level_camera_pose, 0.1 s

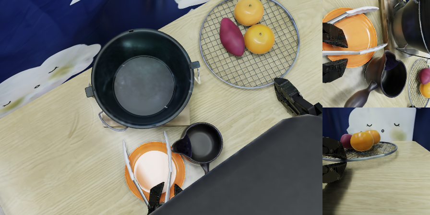R 296 982 219, -46 44 77, 22 90 -38, 7. L 19 972 -43, 10 74 67, 99 0 -15, 26. Camera 1007, 0 99 16, 100 0 0
R574745305454544577522590462007 L505743239510574567599500485026

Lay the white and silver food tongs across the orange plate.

R575745304456551574526586456000
